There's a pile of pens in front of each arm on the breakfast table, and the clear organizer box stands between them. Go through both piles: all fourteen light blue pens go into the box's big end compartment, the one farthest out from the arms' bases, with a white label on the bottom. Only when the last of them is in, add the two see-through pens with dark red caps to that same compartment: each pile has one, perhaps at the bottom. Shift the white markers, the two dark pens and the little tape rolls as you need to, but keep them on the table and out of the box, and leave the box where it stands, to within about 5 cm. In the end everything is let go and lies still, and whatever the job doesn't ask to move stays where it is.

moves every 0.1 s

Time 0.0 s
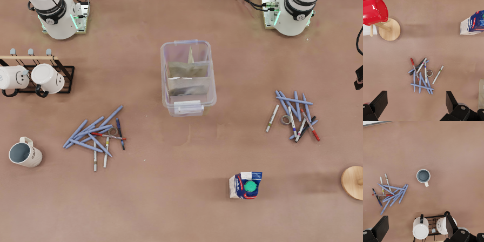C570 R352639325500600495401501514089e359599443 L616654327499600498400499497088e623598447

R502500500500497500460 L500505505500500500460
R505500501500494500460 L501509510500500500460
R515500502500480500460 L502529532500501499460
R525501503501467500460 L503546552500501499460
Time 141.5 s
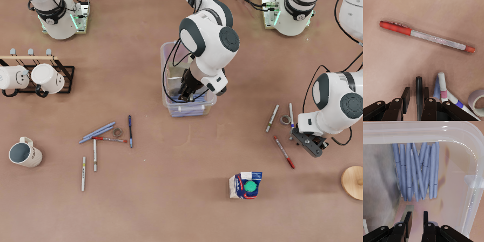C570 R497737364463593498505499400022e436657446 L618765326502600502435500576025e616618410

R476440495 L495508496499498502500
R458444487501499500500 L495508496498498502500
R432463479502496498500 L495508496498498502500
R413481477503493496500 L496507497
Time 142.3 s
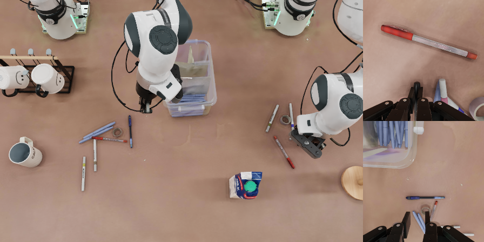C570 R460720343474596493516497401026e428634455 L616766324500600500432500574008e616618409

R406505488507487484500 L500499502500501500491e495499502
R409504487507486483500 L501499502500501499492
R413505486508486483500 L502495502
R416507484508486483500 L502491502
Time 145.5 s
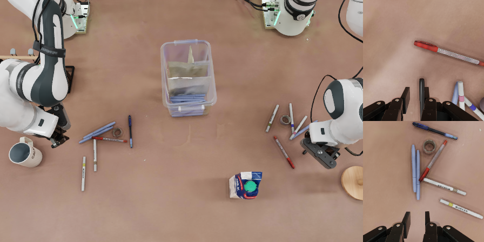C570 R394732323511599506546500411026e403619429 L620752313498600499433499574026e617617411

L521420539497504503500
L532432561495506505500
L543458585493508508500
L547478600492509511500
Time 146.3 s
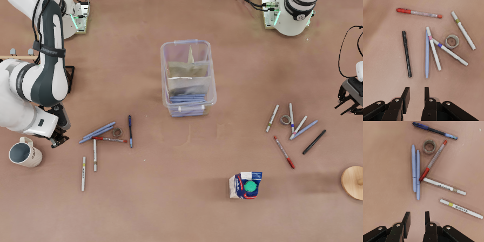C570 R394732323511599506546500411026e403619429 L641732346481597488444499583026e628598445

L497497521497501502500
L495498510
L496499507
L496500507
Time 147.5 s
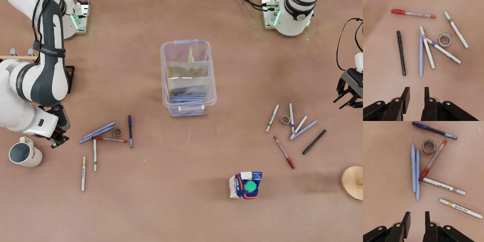C570 R394732323511599506546500411026e403619429 L640731350479597486445500583026e629597451

hold
hold
hold
hold
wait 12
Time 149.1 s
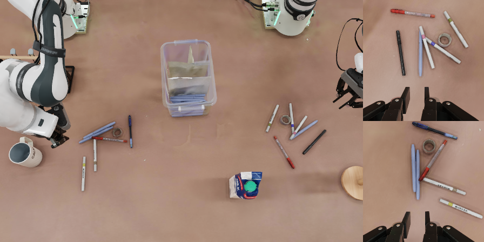C570 R394732323511599506546500411026e403619429 L640731350479597486445500583026e629597451

L501499498
L501499498
hold
hold
hold
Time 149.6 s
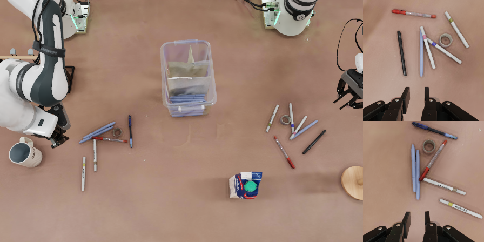C570 R394732323511599506546500411026e403619429 L640731350479597486445500583026e629597451

hold
hold
R502503502500500500512
R504506504501500499512
R511519512501500498512
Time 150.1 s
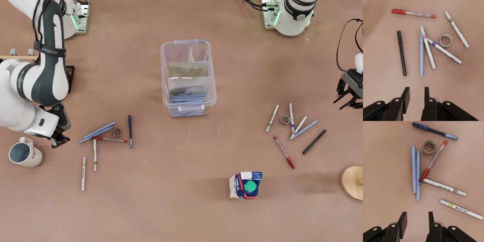C570 R395733324512599506546500411038e403619429 L640731350479597486445500583026e629597451

R517531518502500497500
R519544521
R518551522502500498500
R510554514
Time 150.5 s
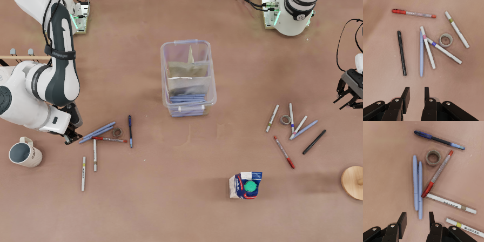C570 R402744331517598508546499411038e405620429 L640731350479597486445500583026e629597451

R501555506
R493548498
R489541493500500504500
R489528492500500504500
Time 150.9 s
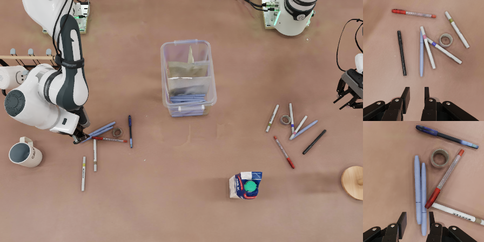C570 R403756333518598508546499411038e407623427 L640731350479597486445500583026e629597451

R492518491500500503500
R494511491
R495509491
R495511491
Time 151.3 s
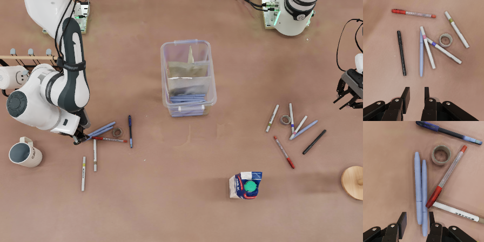C570 R402757333517598508546499411038e408625426 L640731350479597486445500583026e629597451

R495513492
R497518493
R498522494
R498522494
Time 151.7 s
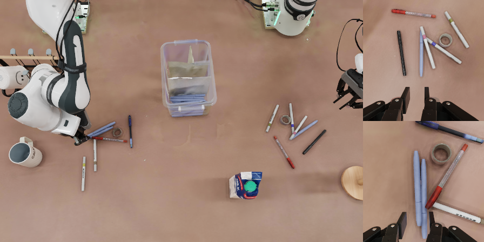C570 R403760333518598508546499411038e409626425 L640731350479597486445500583026e629597451

R497520494
R496516493
R497513492
R497511492
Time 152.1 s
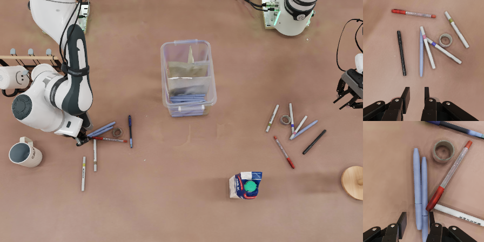C570 R403763333517598508546499411038e410628424 L640731350479597486445500583026e629597451

R497510493
R497510493
R497511494
R497510494
R497510493
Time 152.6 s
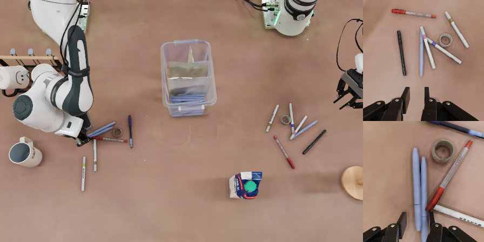C570 R403763333517598508546499411038e410628424 L640731350479597486445500583026e629597451

R496509493
R496508493
R496507494501500502462
R498506496501500501462
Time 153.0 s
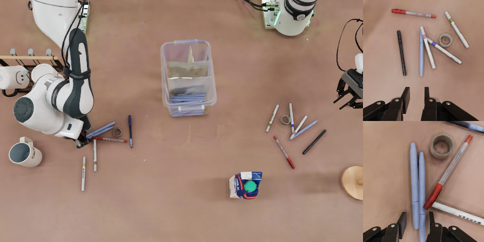C570 R402765332516598507546499411030e411630423 L640731350479597486445500583026e629597451

R500503499501500501462
R501499501501500500479
R501499503501500500483
R501499504501500500483
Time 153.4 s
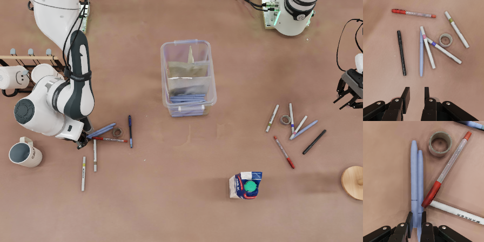C570 R402765331515599507546499411017e411631423 L640731350479597486445500583026e629597451

R501494504501500500483
R501488504
R498479502499500504490
R495469501497500509490
R492446501495501514490
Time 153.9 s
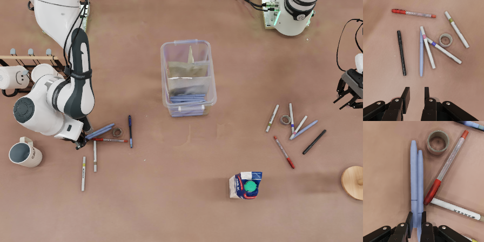C570 R401761329511599505547500412017e412630425 L640731350479597486445500583026e629597451

R492427503493501517490
R506413513495504511490
R519407526498507504490e486453560
R539415544503511496490e477451560
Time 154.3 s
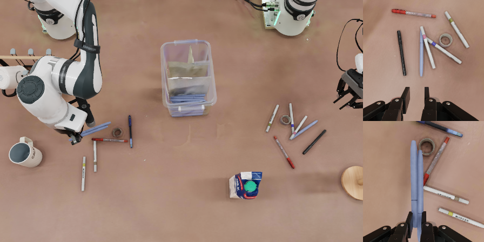C570 R404737327497600497545499411017e416624439 L640731350479597486445500583026e629597451

R551426556505515492490
R560452564506518490490
R564474567507519490490
R563493568507519491490
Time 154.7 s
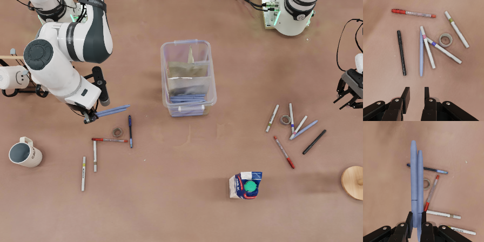C570 R426720339505600498531496405016e413616455 L641731350479597486445500583026e629597451

R562503567507519491490
R561505563506520491490
R559505559505520491490
R543504546504517492490e485488524
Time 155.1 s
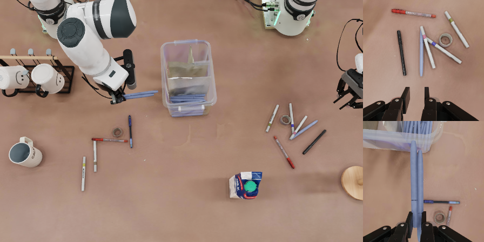C570 R448720356513599500515498401016e413615466 L641731350479597486445500583026e629597451

R528504534503513494490e486489516
R508504522503510496490
R496504514504507497490
R490504509504506497490
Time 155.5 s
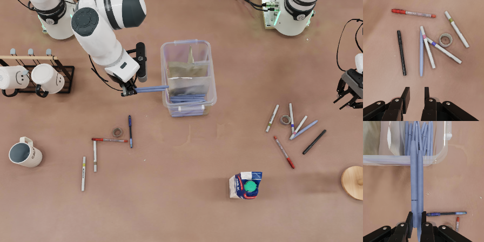C570 R456720361515599498509497400016e412615470 L641731350479597486445500583026e629597451

R489504508504505497490
R490504509504504497490
R491504509504504498490
R494503509503503497490
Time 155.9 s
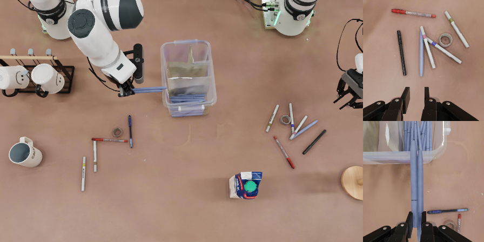C570 R453721361515599499506499400016e411614470 L641731350479597486445500583026e629597451

R498501508503502497490
R501499507
R502498504
R501498501
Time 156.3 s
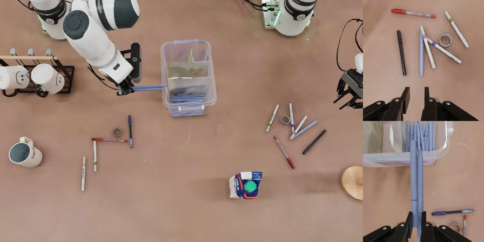C570 R453721363519598502504501400016e409612469 L641731350479597486445500583026e629597451

hold
R498500498
R497501498499499503490
R497501498
R498501498
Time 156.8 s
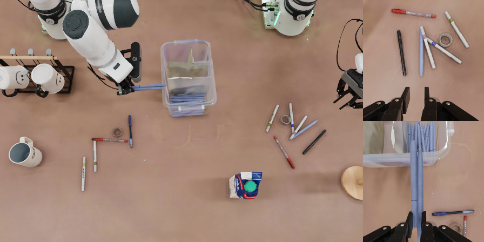C570 R453721363519598502505501400016e408611469 L641731350479597486445500583026e629597451

R499501498
R499500498
R500500498
R500500498
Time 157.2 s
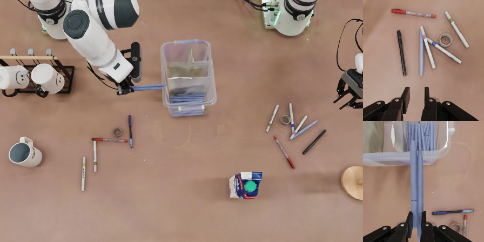C570 R453721363518598502505501400016e408612469 L641731350479597486445500583026e629597451

R500500498
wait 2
R499502499
R499502499
R499502499
hold
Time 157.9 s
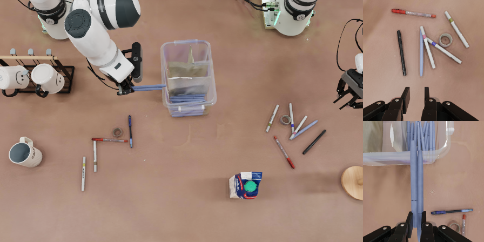C570 R453721363517599501505500400016e409612469 L641731350479597486445500583026e629597451

hold
hold
hold
hold
hold
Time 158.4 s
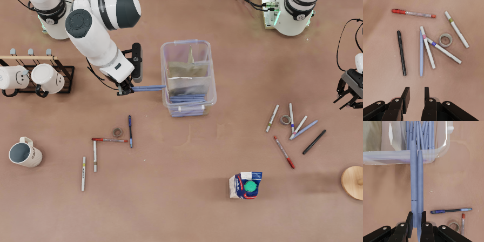C570 R453721362516599501505500400016e409612470 L641731350479597486445500583026e629597451

hold
hold
R502499501
hold
R505499501 L498503499
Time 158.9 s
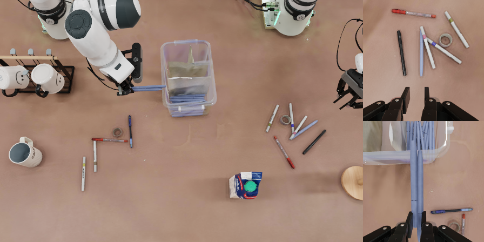C570 R453721363516599501505500400016e409613469 L640731350479597486445500583026e629597451

R507500501500500501490 L496506498
R521500501500500505490 L488520492498500503500
R533500501499501509490 L480534487497500505500
R544500500498500516490 L478550484496500506500
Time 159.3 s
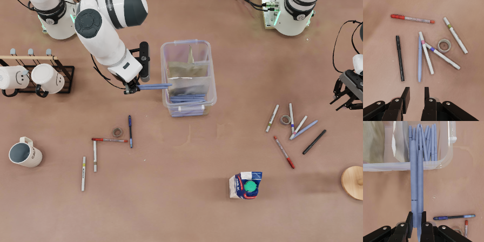C570 R460720364514599503505503400016e412615469 L636733348475596484444499583026e628598448

R549501498497500522490 L480563483497501504500
R552502495496499526490 L490570486
R552503492495499528490 L497571488
R552502488495499528490 L503560488
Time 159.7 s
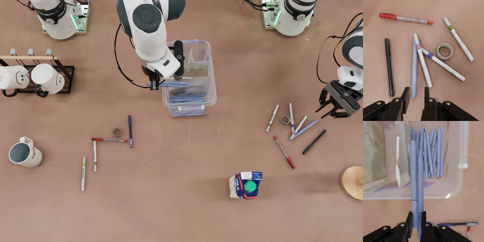C570 R477721368492600504504504400016e423627466 L631749347471594484445497583026e626602434

R553500486494499527490 L506549490
R547499485494499524490 L508533491
R542498484494499521490 L509520493498500498500
R529505484494498515490 L508512494497500498500
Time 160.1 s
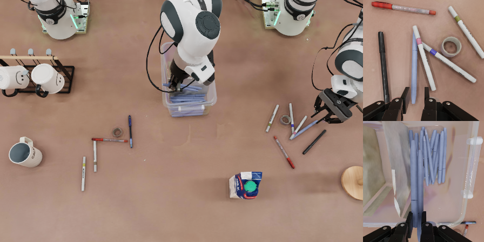C570 R490726368469595504503505400016e434644455 L631758346472595485445497583026e625606425

R519510484495498510490 L507508495497500498500
R511517485495498505490 L506511496497500498500
R508520488495498502490 L505513497
R508515491495498500490 L503519497
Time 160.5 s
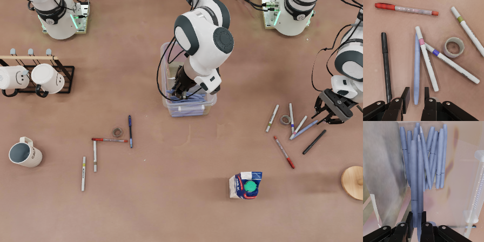C570 R491737367460592503503505400016e437655448 L631758345472594483445499583026e625606424

R510509492495498498490 L501524496
R512499492495499497490 L501524496
R513491492496499496490 L502523496
R513486493496499495490 L503519496
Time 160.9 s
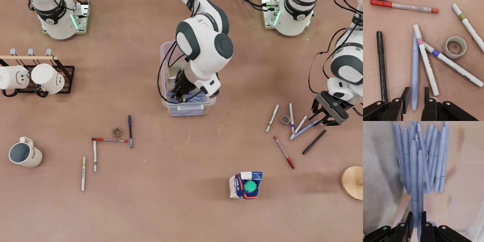C570 R490742366459591502504504400016e437658448 L630762344472594483445499583026e624608421

R514485493496499495490 L505516496
R514485493496499495514 L505513497
R514484493496499495513 L505512498
R511485495497499496513 L505511498
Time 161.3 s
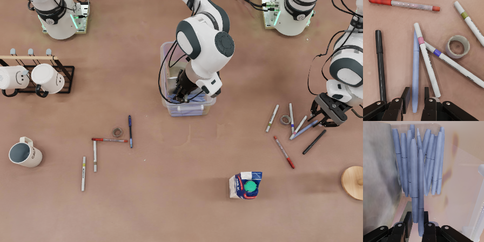C570 R492741365460592500505502400026e437658448 L630764344472594483445499583026e624609420

R507486498498500497506 L504511498
R504484500 L504511498
R501482502 L505511499
R497467502 L505510499
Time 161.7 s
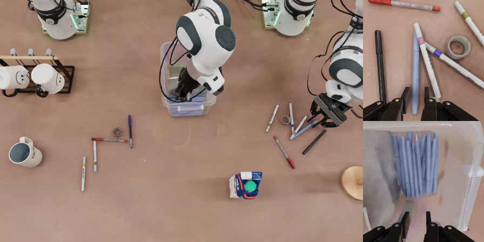C570 R494736363463593498505499400029e437656449 L629764344472594483445499583026e624610419

R493452501 L505510499
R475452493 L505509499499500499474
R458458485 L505509499499500499474
R435476474503500498500 L505508500500500499475
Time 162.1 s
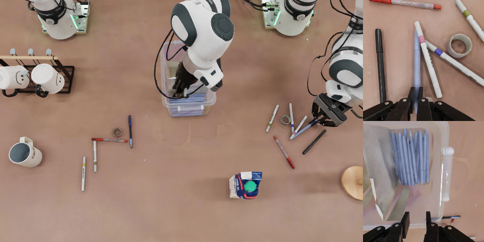C570 R490722359465594497503498400029e435649449 L630765343472594482445499583008e624610419

R417492469504501496500 L503506499500500499491
R407502466503503491500 L503505501501500499492
R403507468503504488500 L502504502501500499492
R405511473503505485500 L502499502
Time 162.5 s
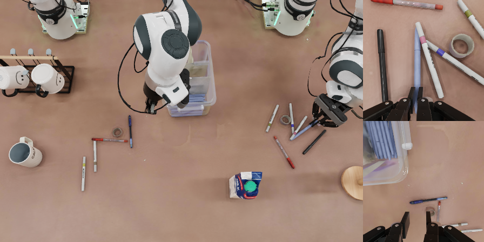C570 R465720343473596497498497400029e431640451 L630765343472594482445500583008e624610418

R410515476504505483500 L502494502
R414524477503505483500 L504487504504500494492
R417531475503504482500 L506479505507500490492
R427534476502503484500 L506461507509499486492
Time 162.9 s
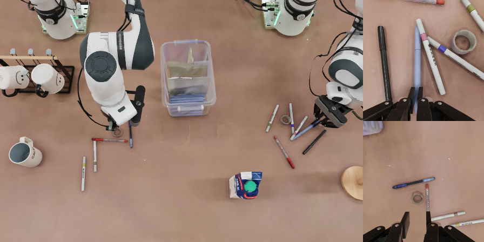C570 R438725331489599499490498400029e425632448 L632764342478597486446500584008e623609420

R435533478502503486500 L504444508510499485491
R460525488502501490500 L494424512506499491491
R481517497502499493500 L484411519504500497491
R499509504501497496500 L464405529502503501491
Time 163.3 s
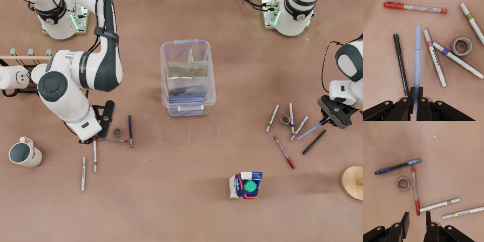C570 R422731325498600500485499401029e422630441 L632746339490599492448502585008e621603432

R508506507501496497500 L447404538501507502491
R509505508501496498500 L429418545501510503491
R506505508501497498500 L418433548500512503491
R504504508501497498500 L414459549500514501491
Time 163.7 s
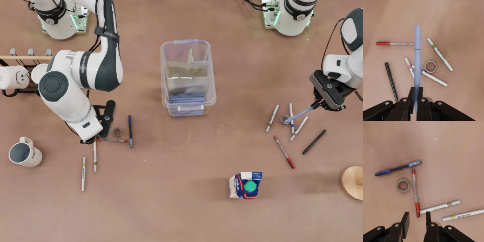C570 R423731325498600500486499401029e421630441 L611721346485599493458500591008e627597453

R503504507501497498500 L417480547501514500491e515497538
R503504507501497498500 L420495545501514499491e510499521
R502503506 L422501542502514498491
R501501504 L424501539501514498491
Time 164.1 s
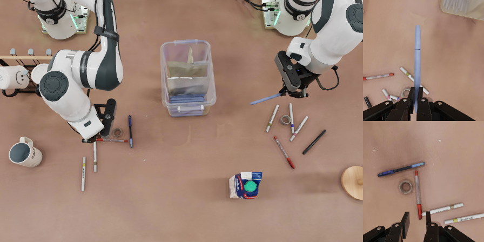C570 R424732326500600500488500401029e421629441 L583718356483598496474499597008e627596459

L425499536500514499491
L429499533500513499491
L431500529500511500491
L449500521500507500491
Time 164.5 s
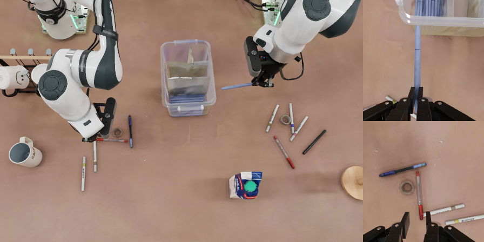C570 R424732327501600501489501401029e420628441 L561718366483598498491500600008e624596458

L465501512501504500491
L484500505
L494499501
L499498501
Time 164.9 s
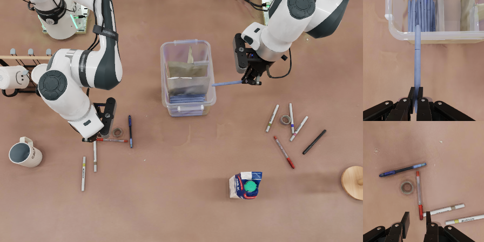C570 R424732327501600501489501401029e420628441 L555719368483598499495500600008e622596457

L500498502
L500498503
L500498503
L500498503
L500498503
L500498503
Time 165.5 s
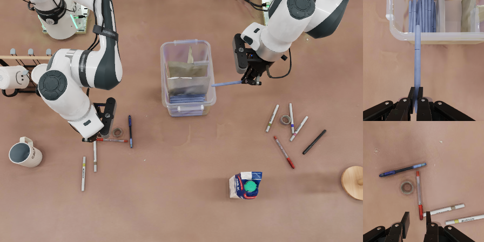C570 R424732327501600501489501401029e420628441 L554719368482598499494500600008e622596457

L501498503
L501498502
L501498502
L501498501
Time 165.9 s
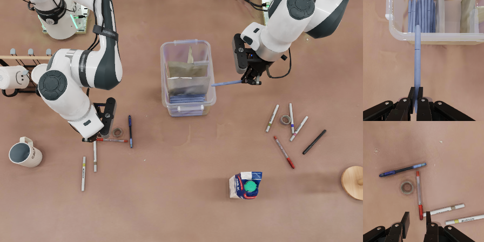C570 R424732327501600501489501401029e420628441 L554719368483598500493499600008e622596457

L501498501
L501499501
L501499501
L501499501
L501499501
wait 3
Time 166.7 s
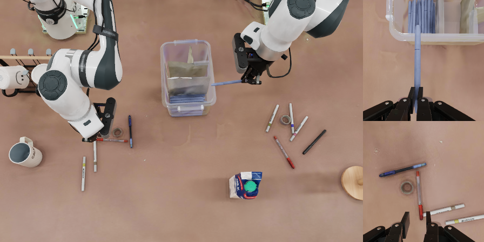C570 R424732327501600501489501401029e420628441 L554718368482598500493499600008e622596457

hold
L502501501
L502501501
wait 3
R498500499500500499491 L498501500499500499491
R496500500500500498491 L495500499499500498492
R490505501499498490492 L479500498499500493491
R484511503498497483500 L465500497500500489491
